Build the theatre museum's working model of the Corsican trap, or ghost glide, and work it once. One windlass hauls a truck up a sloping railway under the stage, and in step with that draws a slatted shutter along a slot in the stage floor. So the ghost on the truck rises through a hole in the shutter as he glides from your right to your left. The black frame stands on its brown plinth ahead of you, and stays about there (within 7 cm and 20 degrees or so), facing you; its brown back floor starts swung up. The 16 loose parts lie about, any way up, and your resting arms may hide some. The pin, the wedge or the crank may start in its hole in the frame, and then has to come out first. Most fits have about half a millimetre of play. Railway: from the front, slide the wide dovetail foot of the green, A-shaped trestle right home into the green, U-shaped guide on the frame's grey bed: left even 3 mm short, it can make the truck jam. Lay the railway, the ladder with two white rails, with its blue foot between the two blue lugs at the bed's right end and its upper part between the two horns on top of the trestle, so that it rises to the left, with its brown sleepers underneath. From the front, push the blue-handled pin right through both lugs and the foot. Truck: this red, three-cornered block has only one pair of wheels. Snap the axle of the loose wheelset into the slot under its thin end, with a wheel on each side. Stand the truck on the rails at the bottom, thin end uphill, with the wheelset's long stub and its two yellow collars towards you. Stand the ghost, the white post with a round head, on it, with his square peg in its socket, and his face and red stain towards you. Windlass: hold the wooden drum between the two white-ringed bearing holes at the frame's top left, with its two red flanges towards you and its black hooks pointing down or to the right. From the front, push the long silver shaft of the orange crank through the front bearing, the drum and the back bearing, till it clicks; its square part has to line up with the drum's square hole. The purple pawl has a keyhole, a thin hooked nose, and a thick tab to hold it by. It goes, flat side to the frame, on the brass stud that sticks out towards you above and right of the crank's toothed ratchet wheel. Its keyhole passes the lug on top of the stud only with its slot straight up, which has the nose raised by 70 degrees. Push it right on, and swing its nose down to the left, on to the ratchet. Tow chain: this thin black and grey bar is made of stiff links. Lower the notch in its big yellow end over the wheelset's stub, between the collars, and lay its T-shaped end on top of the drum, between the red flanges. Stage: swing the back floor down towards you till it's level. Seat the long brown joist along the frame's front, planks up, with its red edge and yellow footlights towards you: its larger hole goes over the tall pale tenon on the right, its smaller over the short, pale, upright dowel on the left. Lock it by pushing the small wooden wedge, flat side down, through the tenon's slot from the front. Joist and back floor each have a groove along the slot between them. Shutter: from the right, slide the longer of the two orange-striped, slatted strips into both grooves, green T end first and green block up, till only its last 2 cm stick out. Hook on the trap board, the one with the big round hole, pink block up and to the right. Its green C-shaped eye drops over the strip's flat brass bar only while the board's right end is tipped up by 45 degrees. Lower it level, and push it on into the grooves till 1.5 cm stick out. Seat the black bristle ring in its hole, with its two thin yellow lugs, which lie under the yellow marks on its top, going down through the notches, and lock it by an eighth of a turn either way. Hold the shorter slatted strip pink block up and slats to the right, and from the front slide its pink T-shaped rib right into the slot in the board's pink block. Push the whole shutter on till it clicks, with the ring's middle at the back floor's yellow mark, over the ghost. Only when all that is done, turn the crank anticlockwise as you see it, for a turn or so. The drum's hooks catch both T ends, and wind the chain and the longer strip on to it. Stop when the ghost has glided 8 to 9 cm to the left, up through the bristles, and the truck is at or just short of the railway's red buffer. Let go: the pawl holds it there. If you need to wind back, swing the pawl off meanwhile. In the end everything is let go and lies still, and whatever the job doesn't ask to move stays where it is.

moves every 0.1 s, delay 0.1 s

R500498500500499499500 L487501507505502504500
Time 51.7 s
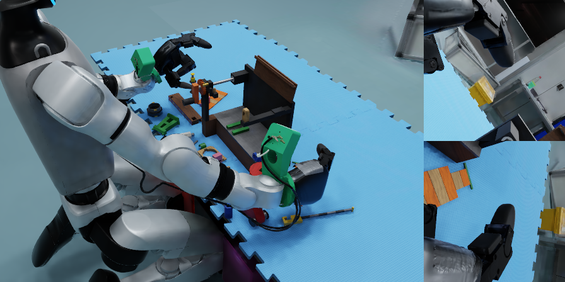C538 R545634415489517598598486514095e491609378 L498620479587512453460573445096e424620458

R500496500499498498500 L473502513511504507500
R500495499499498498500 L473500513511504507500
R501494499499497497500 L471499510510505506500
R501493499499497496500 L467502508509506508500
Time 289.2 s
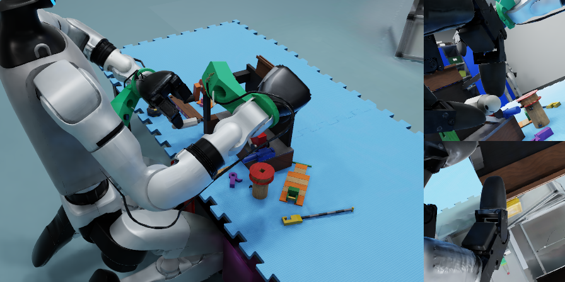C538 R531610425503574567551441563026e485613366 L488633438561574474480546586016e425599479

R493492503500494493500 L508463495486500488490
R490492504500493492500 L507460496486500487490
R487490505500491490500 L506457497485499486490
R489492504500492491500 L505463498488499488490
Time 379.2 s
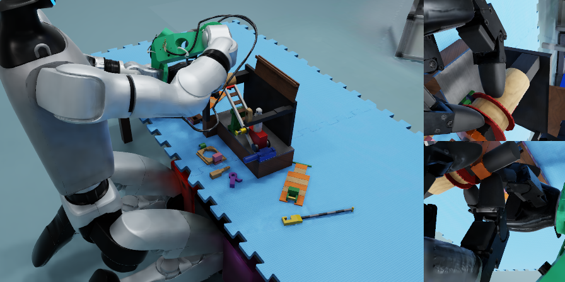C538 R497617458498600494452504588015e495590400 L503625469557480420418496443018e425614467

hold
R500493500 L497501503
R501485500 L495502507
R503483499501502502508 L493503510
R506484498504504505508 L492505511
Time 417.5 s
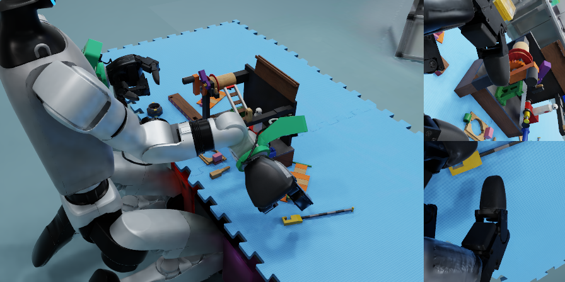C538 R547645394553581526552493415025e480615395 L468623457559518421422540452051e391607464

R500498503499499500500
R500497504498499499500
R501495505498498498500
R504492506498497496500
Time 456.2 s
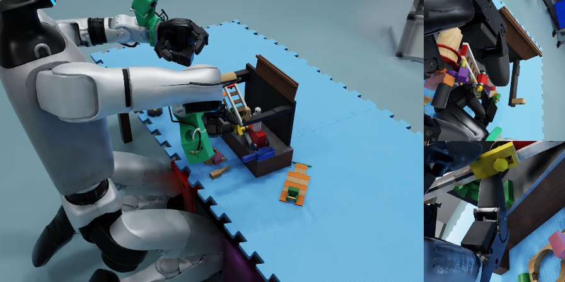C538 R518634438598509518485593534016e500582392 L491601457512513402402519490051e419599479

hold
hold
hold
hold
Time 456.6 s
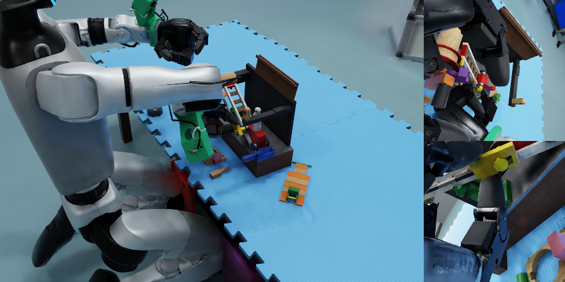C538 R518634438598510518484593534016e500582393 L491601457512513402402519490051e419599479

R501500500500501499490
R501500501
hold
hold
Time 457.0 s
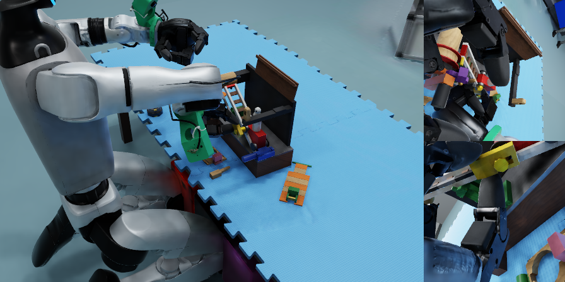C538 R518634438598509517485593533016e500582393 L491601457512513402402519490051e419599479

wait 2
R500500500498501499490
R500501500496501498490
R500501500496500498490
hold
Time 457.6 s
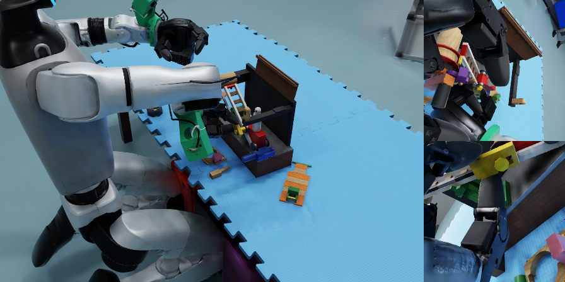C538 R518634438598508516487594531016e499582394 L491601457512513402402519490051e419599479

hold
hold
R499500500500500500514
R500500500500500500513
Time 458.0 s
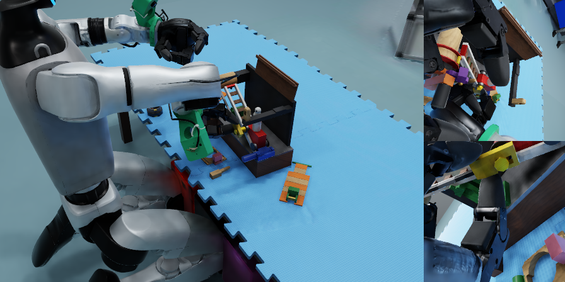C538 R518634438598508516487594531016e499582394 L491601457512513402402519490051e419599479

R500500500500500500510
R500500500500500500506
R499500500500500500505
R499500500500500500505
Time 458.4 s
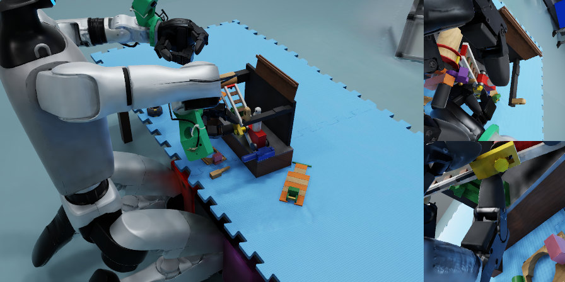C538 R518634438598508516487594530018e499582394 L491601457512513402402519490051e419599479

R500500500500500500505
R500500500500500500505
R500500500500500500505
R500500500500500500505
R494501496500500500505
R488502493
R486503490501501503527
R487505489502502506527
R490504491504504509522
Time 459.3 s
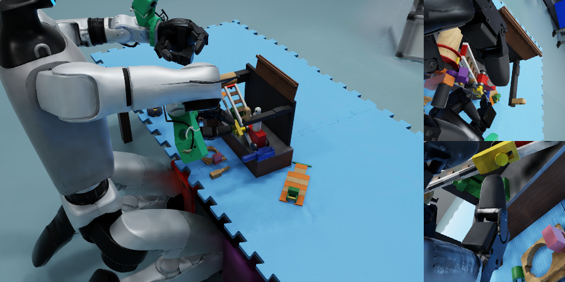C538 R515634435598509515487594531030e500583393 L491601457512513402402519490051e419599479

R491503494505505510515
R493501496506506511510
R494500495506506512507
R494499496507506512506
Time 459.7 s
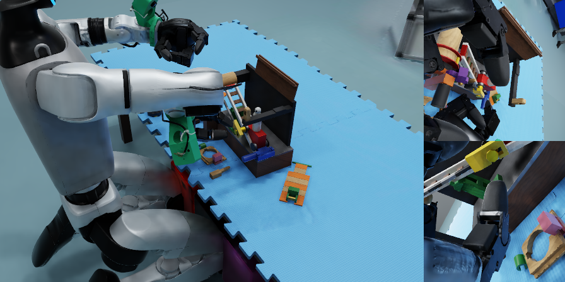C538 R513635433598519510479590538040e501583389 L491601457512513402402519490051e419599479

R493499497507506513505
R493498498508506513505
R494496499508507513505
R494494500509507512505
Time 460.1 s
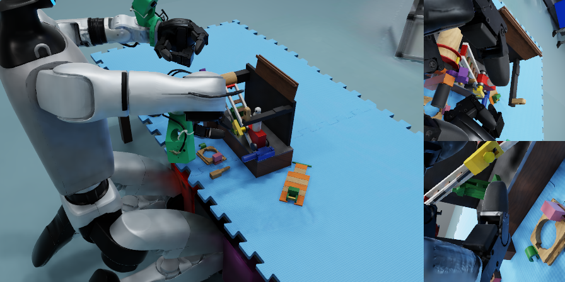C538 R512634432595531504471583547041e501582385 L491601457512513402402519490051e419599479

R494493501509507512500
R496492501510507512500
R496491502510507512500
R497490502511507512500
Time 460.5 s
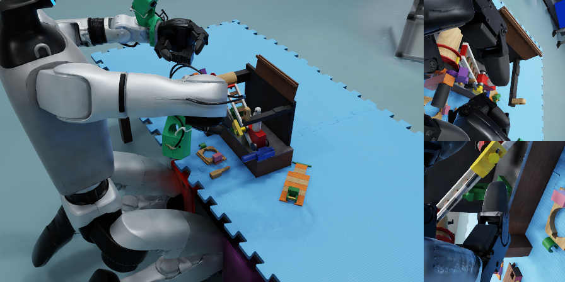C538 R512632431591542499466574558041e502581381 L491601457512513402402519490051e419599479

R497488503511508513500
R498485504513509513500
R498483505514509514500
R500483505514509513500
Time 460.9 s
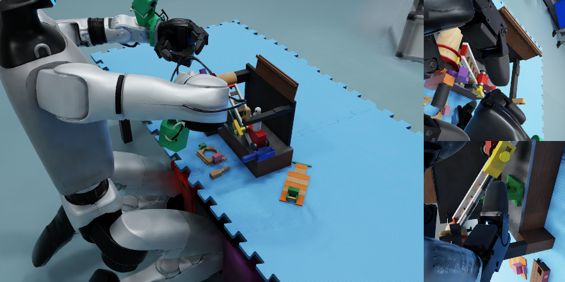C538 R512627431584554497463561570041e502580377 L491601457512513402402519490051e419599479

R501483505514508512500
R501484505513507510500
R502485504512506509500
R502486505510505508500
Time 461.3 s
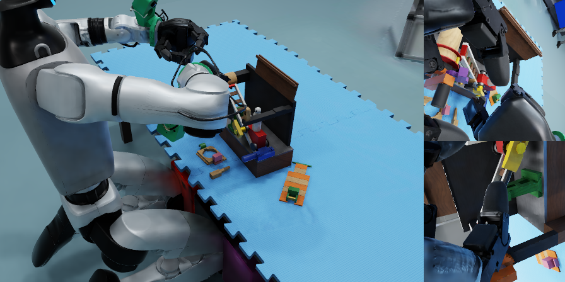C538 R513623432577564498464546581041e502579374 L491601457512513402402519490051e419599479

R503487504510505507500
R504487505510506507500
R506487505511507507500
R507486506512507507500
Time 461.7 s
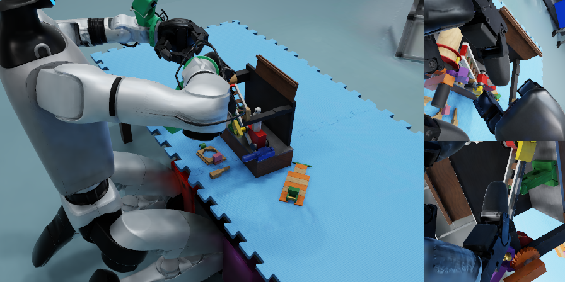C538 R513619433572570500466535587041e502579372 L491601457512513402402519490051e419599479

R509486506512508507500
R511486506512509508500
R512487506512509508500
R513487505512509508500
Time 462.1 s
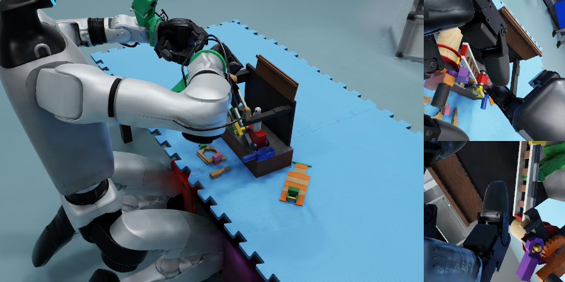C538 R516616435566575503471522593041e501580371 L491601457512513402402519490051e419599479

R513487504513509507500
R514487504513509507500
R515487503513510507500
R516487503512510507500
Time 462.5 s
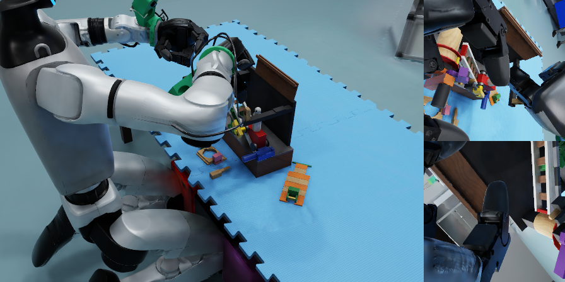C538 R520614436561579506479509597041e501580370 L491601457512513402402519490051e419599479

R517487502513510507500
R519486501514511508500
R520485501515512509500
R523484499517514509500
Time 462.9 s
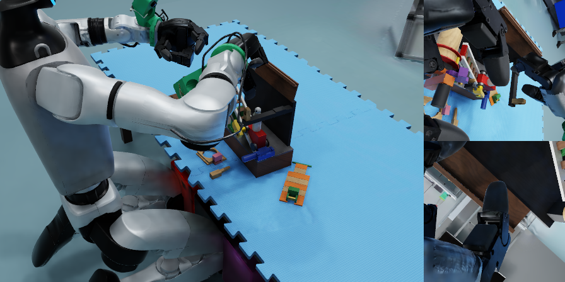C538 R525611437553584510492493599041e501582369 L491601457512513402402519490051e419599479

R526484498518515510500
R525485497518514509500
R524486496517514509500
R521488495515513508500
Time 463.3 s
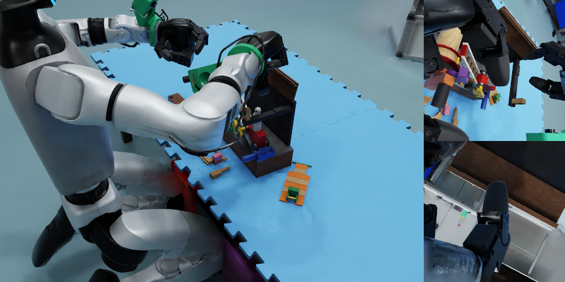C538 R533608435546587517510475596042e501583368 L491601457512513402402519490051e419599479

R519489495513511507500
R518490494512510506500
R517491494512510506500
R516491494511509506500
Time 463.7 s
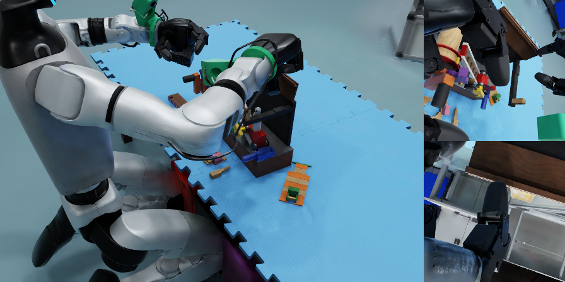C538 R539607434542588523524465591042e500585368 L491601457512513402402519490051e419599479

R514492495510508505500
R512493495509507504500
R508494497507505503500
R508494496506505502500
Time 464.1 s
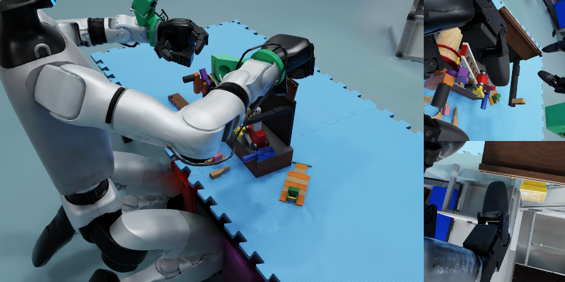C538 R542606432539588527534459585042e500586368 L491601457512513402402519490051e419599479

R508494496506505502500
R509495495507505503500
R508495496506504503500
R505495497505503501500
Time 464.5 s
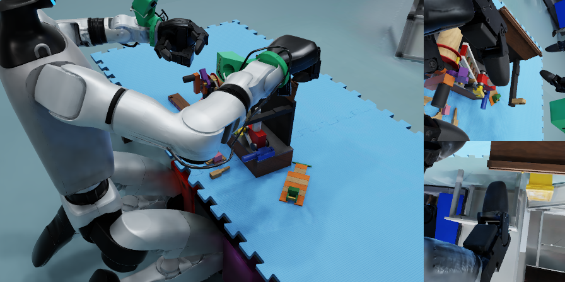C538 R544606431538588529539457581042e500587368 L491601457512513402402519490051e419599479

R502495499503501500500
R501496500
R501496500
R501495500
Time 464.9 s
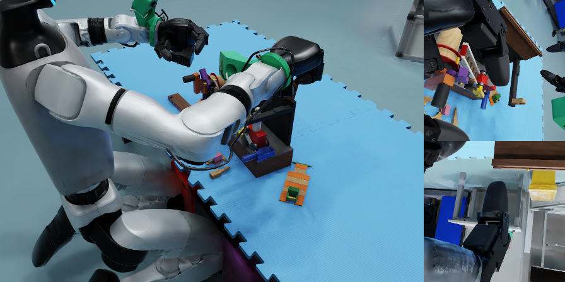C538 R545606431537588530541456580042e500587368 L491601457512513402402519490051e419599479

R501495500
R500496500
R500498500
hold
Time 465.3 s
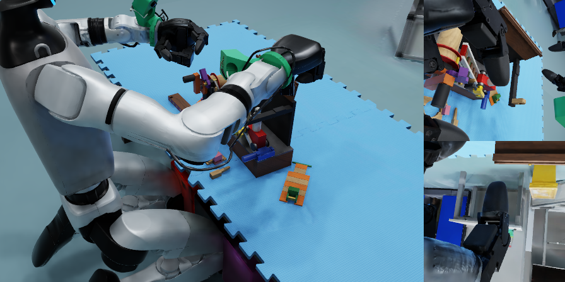C538 R545605431538587531541454579042e500587368 L491601457512513402402519490051e419599479

hold
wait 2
R500504500
R500508500
R500511501
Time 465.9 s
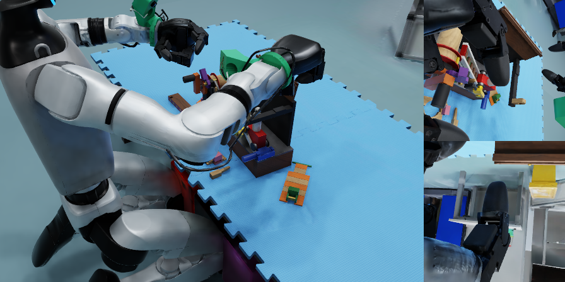C538 R545605430538587531541454579042e500588368 L491601457512513402402519490051e419599479

R500513501
R501513503
R503513503
R504513504
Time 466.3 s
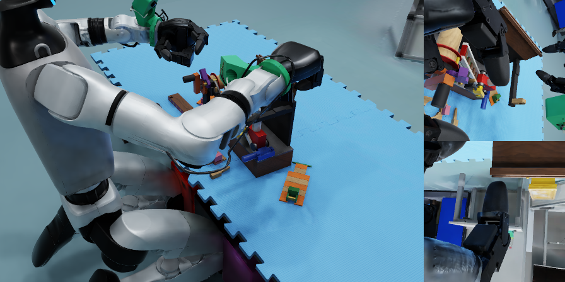C538 R545609431537587532541453578042e500589368 L491601457512513402402519490051e419599479

R505513503
R504513504
R504514504
R500509500
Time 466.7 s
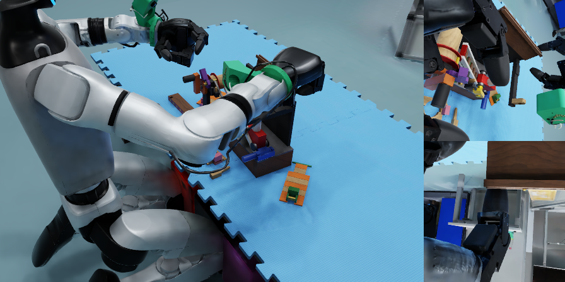C538 R547613433537587532541453578042e500591370 L491601457512513402402519490051e419599479

R495504497
R490500495
R488498496
R488499496
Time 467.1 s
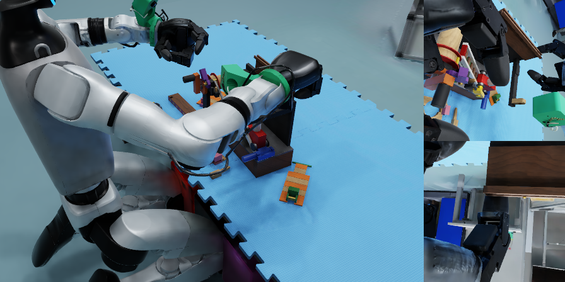C538 R545613431537587532541454579042e499591369 L491601457512513402402519490051e419599479

R488499496
R489500496
R489501496
R489503496
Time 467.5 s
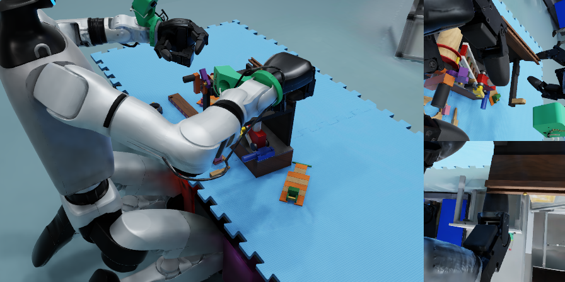C538 R542613430537587531541454579042e498591366 L491601457512513402402519490051e419599479

R489504495
R490505496
R490506496
R491508497
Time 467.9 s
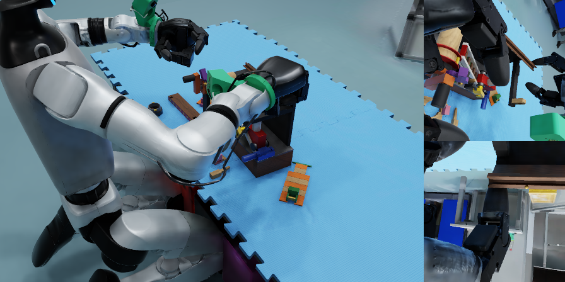C538 R538614428537587531542454578042e497592363 L491601457512513402402519490051e419599479

R492510497
R494508499
R495509499
R496510499
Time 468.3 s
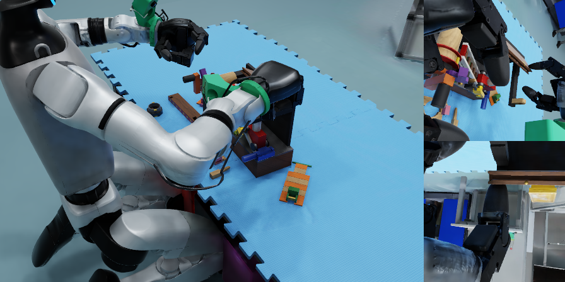C538 R536616427538587532541453578042e496593362 L491601457512513402402519490051e419599479

R495511499
R495513499
R495514499
R495514499
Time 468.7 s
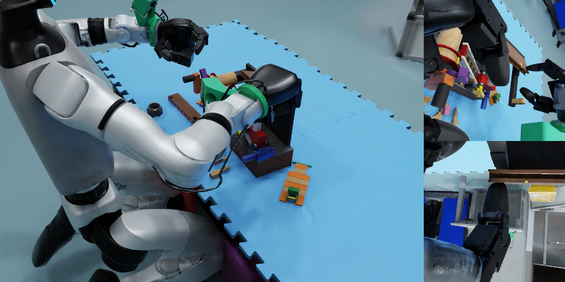C538 R536618427539586533541452578043e496594361 L491601457512513402402519490051e419599479

R497511499
R497509499
R498507500
R498507500
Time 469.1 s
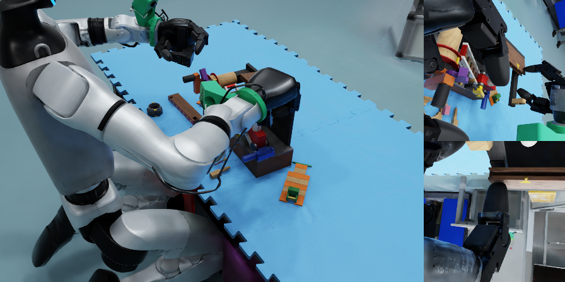C538 R535619427539586533541452578043e496595361 L491601457512513402402519490051e419599479

R498507500
R498506499
R498505499
R498504500
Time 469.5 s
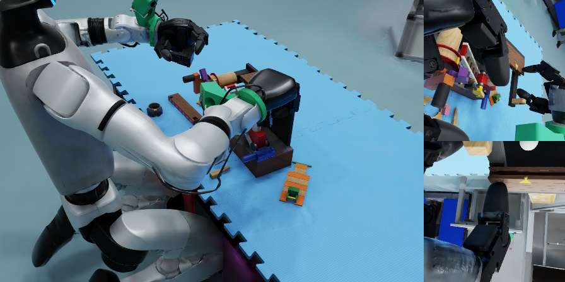C538 R535620426538587532541453578043e496595361 L491601457512513402402519490051e419599479

R499502500
R499502500
R499502500
R499502500
R499502500
R499502500
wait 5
R499491500500500501512 L502510508505496502493
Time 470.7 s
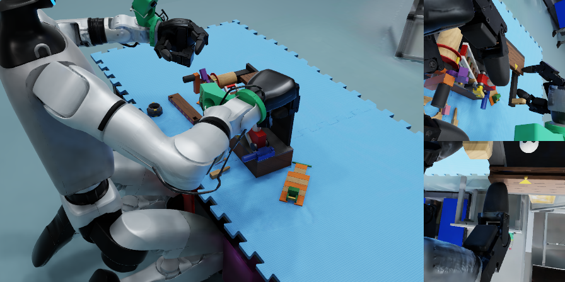C538 R535620426539587532540453579043e496595361 L491601457512513402402519490051e419599479

R499480499500500501512 L505520515511491503493
R496484497502499505511 L506526519514489505500
R494487496506498508508 L506526519513490505500
R494489496508498510506 L504525519512491505500
